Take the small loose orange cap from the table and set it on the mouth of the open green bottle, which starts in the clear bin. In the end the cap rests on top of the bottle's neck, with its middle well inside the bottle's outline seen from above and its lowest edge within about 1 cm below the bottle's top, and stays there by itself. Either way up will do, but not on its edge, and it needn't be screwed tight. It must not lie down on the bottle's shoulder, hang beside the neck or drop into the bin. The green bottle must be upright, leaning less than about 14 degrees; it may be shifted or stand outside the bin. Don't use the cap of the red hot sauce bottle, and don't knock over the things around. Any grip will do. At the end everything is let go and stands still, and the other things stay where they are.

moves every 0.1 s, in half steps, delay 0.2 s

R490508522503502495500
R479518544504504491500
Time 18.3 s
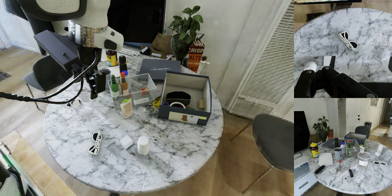C544 R451592350474596494429485568088e378492283

R466528568507506487492
R457532580510506486492
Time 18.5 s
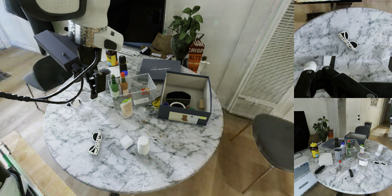C544 R451593351475597494428486568088e378492283

R454534585510508486495
R466522560509506490500
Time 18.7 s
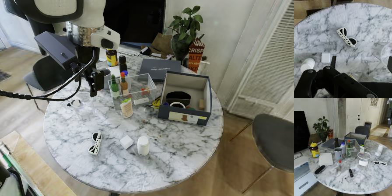C544 R448596358479598496428488568080e377492283

R466522560509508490500
R469524564511508488500
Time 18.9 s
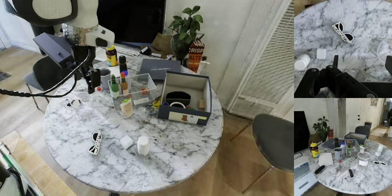C544 R445598362482598497428489569080e377492283

R464530576512510486500
R468526562509508490500
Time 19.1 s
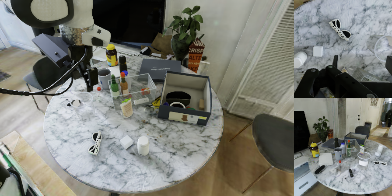C544 R443600367485599500429490569081e377492284

R467530564509508490492
R470534569509508490492
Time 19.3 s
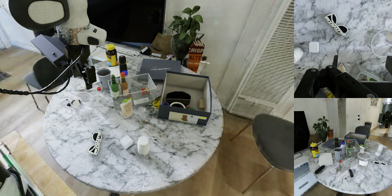C544 R441601371488599501429491570081e377492284

R468540579511508488494
R472534563508508492500
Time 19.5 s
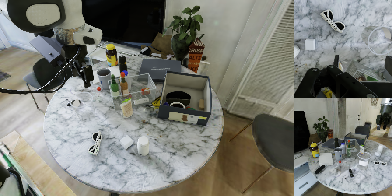C544 R438603376491600503429491570075e377492285

R471536567509508490500
R472536571509508488500
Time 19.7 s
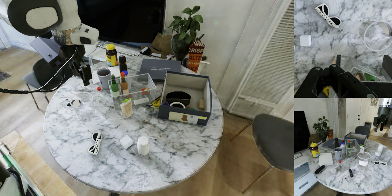C544 R435606382496600506430493571073e378491288

R467540580512510486500
R474534563509508490500
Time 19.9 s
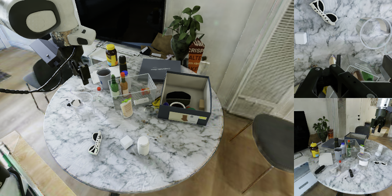C544 R434608386498600508431493572073e378491289

R476538562507508489493
R479542565507508487493
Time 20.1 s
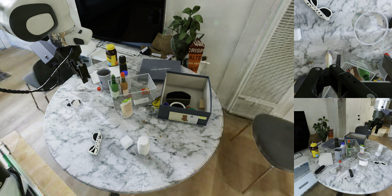C544 R430611393502599511432493573073e379491293

R479546575508508484495
R482538562505506487500
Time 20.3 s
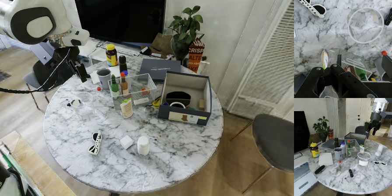C544 R429613396504599513433493574068e380491295

R484542564505506487500
R489542569508506485500
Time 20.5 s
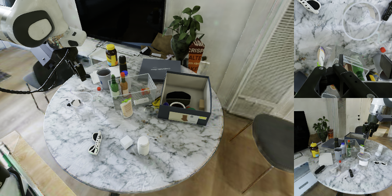C544 R426616401508599515434494575065e381491299

R490546582510508484500
R491538568507506489500
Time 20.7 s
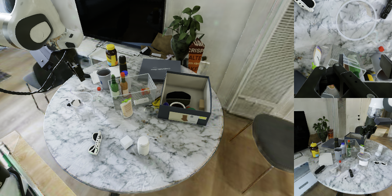C544 R424619406513598516434496575065e383491304

R490544572507506489492
R493546579509506488492
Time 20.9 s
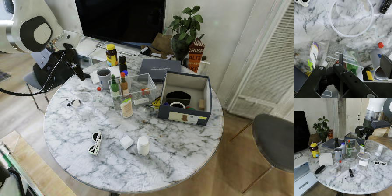C544 R422623410517597518435497576065e385492308

R488552588512508486495
R490546574508506492500
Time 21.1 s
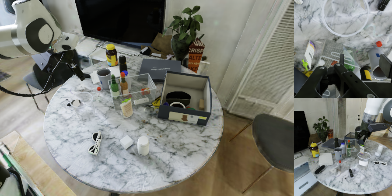C544 R421625414521596519436499577057e388493313

R489550578508506494500
R490552582508506492500
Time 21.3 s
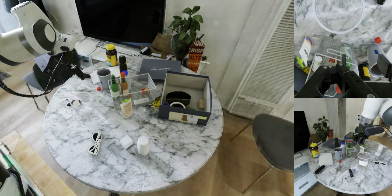C544 R420628418525595521436500577057e390494317

R488558590511506490500
R492550572506506491500
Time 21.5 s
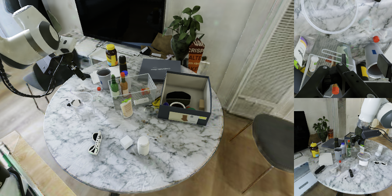C544 R419631422527594522437499578057e394496322

R496558571504506491493
R502562575505508487493
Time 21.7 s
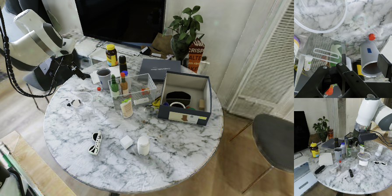C544 R416635427528593525438498578057e397498327

R502568581506508485494
R504556567505506487500
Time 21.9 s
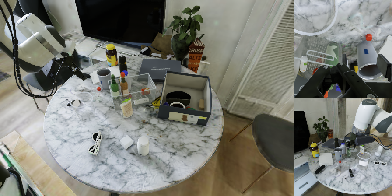C544 R415639431530592526439498579053e399501332

R506562567505506489500
R512568567505504489500
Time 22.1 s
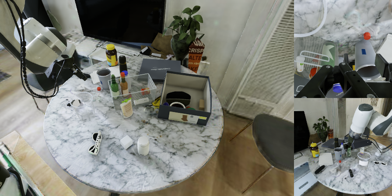C544 R414644437534590526440499580050e401506338

R513576571507504487500
R512564561505504489500
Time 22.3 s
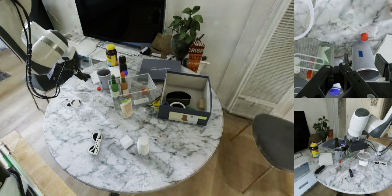C544 R414647439535590527441499580050e401508342

R514566557504504491500
R518562552504502493500
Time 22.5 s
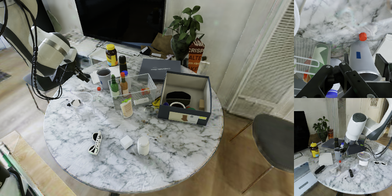C544 R414652443537588528441500581050e402512347

R521558549503502495500
R520552542
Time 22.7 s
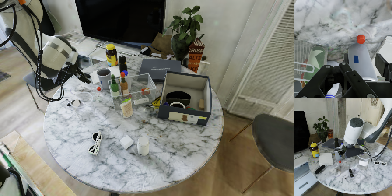C544 R414658446539588528442500581050e403517352

R517544537
R517536531
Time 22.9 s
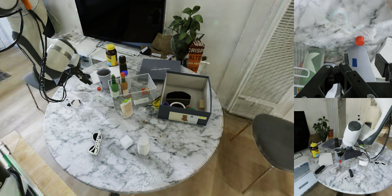C544 R415661448539588528442500582050e403520354

R516528527
R514524524
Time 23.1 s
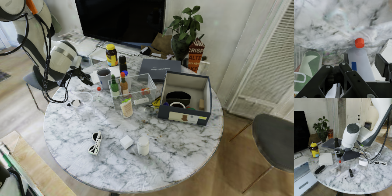C544 R416664450539588528442500582050e404523356

R513520522
R514520520
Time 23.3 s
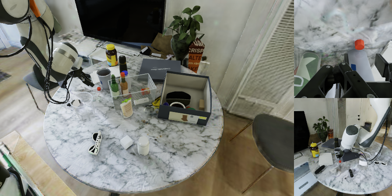C544 R416667450539588528442500582050e404525358

R514520520
R512518517
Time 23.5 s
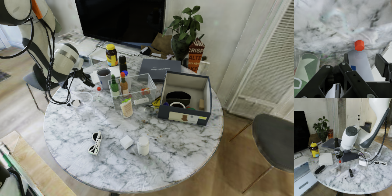C544 R417668451539588528443500582050e405526359

R510514517
R509508515
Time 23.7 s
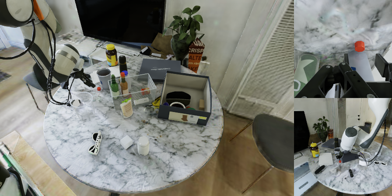C544 R417669452539588528443500582050e405527359

R507504514
R507502512
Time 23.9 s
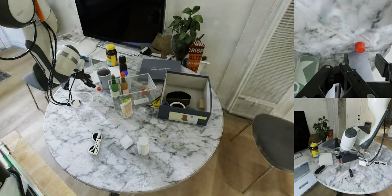C544 R418670452539588528443500582050e405528360

R507500512
R507500512
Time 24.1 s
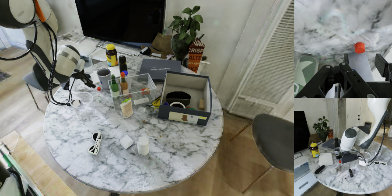C544 R418671452539588528443500582050e405528360

R506502510
R505502505
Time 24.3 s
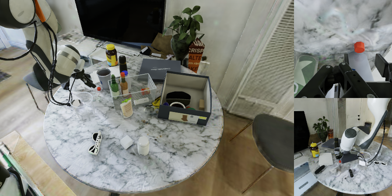C544 R418670453540587528442500582050e405528360

R503502503
hold
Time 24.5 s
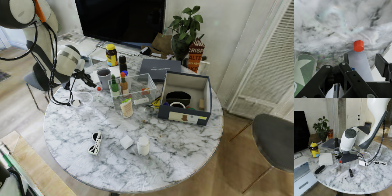C544 R418671453540587529442500582050e405529360

hold
hold
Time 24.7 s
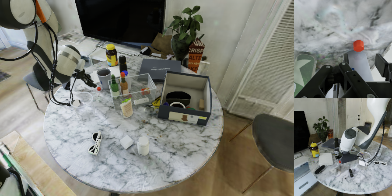C544 R418671454540587529442500582050e405529361

hold
hold
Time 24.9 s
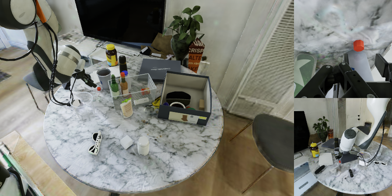C544 R419671454541587529442500582050e405529361

R505512505
R512526511
R516540518
R517548521
R515546520
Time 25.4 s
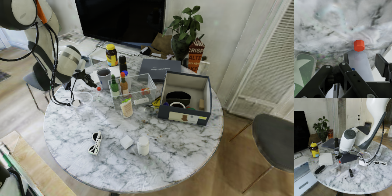C544 R420673454541587528443500582050e405531362

R514540520
R510532519
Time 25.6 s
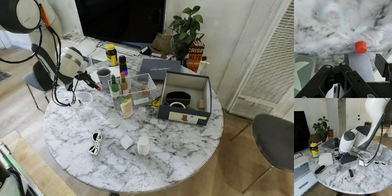C544 R421675455541587528443501582050e406533363

R508526517
R504522516
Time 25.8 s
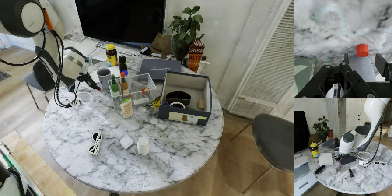C544 R422678456542587528443501582050e406536364

R503516513
R501516511
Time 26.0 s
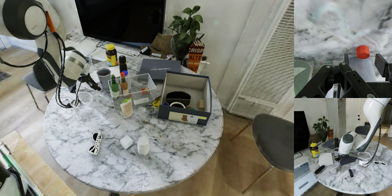C544 R423680457542586528443501582050e407538365

R503516511
R502516509
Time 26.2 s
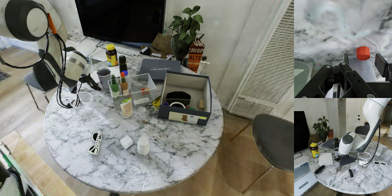C544 R424681457542586528443501582050e407539366

R500512508
R498508508
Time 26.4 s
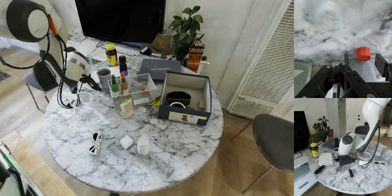C544 R424682458542586528443501582050e407540366

R496504507
R497502505
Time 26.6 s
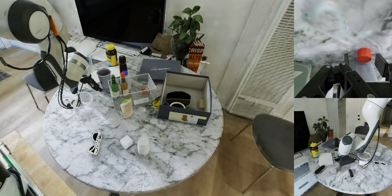C544 R424683458542586528443501582050e407541366

R497502505
R495502503
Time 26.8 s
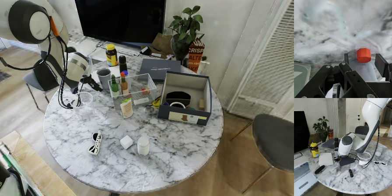C544 R425683458542586528443501582050e407541366

R495502503
hold
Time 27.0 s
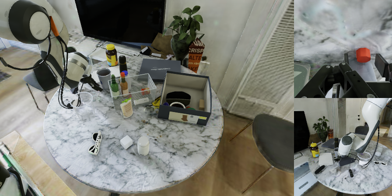C544 R424683459542586528443501582050e407541366

hold
hold
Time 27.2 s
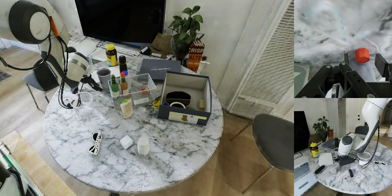C544 R424683459541587528443500582050e407541366

hold
hold
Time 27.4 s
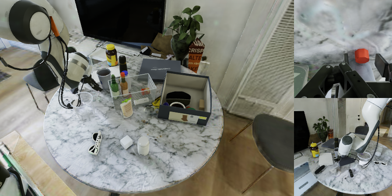C544 R424683459541587529443500582050e407541366

R500500498498498500460
R500500498498498500460
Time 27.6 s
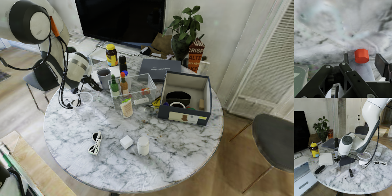C544 R424683459541587529443500582050e407541366

R500500498498500500460
R500500498500500500464
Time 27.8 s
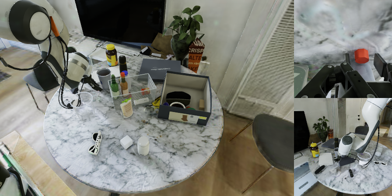C544 R424683459541587529442500582042e407541366

R500500498500500500474
R500500498500500500476
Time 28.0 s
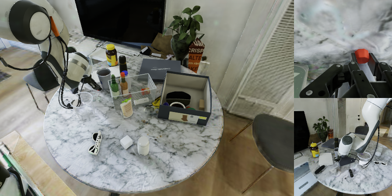C544 R424683459541587529442500582024e407541366

R500500498500500500476
R500500500500500500476
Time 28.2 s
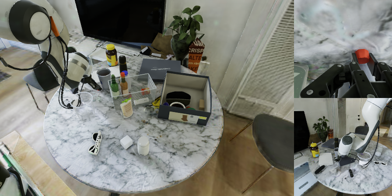C544 R424683459541587529442500582024e407541366

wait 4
R491480494
R485460486
R477422476
R472386462
R479354451
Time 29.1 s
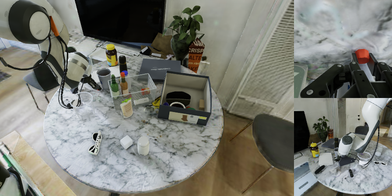C544 R423682459540587529442500581024e407540366

R488336439
R496372441
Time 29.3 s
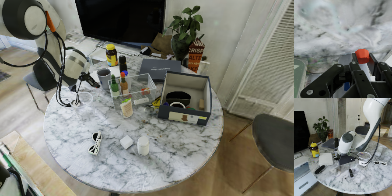C544 R421674459540586531441499581024e406533363

R513376433494504499490
R526378430494504500490
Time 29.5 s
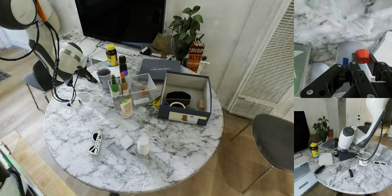C544 R420662458540586532441498581024e404526359

R547372429494504500490
R563364429494504500490
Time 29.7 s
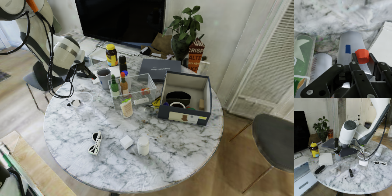C544 R422655456540586531441498581024e404520354

R582374428
R592386428
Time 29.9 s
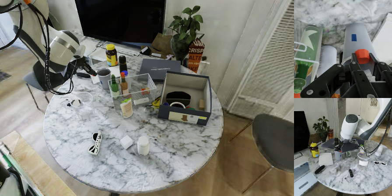C544 R425648454541586530442499581024e404516350

R589420432
R575450439
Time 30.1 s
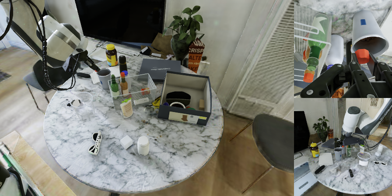C544 R434637451541586530442499581024e404509342

R556474448
R542486457
